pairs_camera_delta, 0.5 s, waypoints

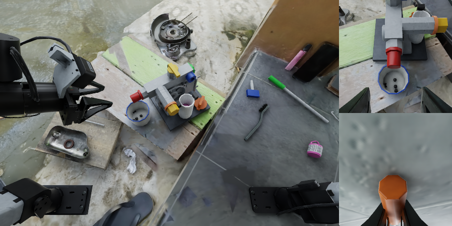R 665 95 558, -21 -2 98, -91 37 -19, 15. L -162 -41 382, 67 -11 74, 51 79 -34, 50. Camera 692, 0 -39 -92

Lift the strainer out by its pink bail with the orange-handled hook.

R: position x=-12 y=-4 z=-18 rotation rx=-0.7 ry=-2.3 rz=-0.7 grip=-15 | L: position x=+0 y=+0 z=+0 rotation rx=-0.1 ry=+0.0 rz=-0.1 grip=+6
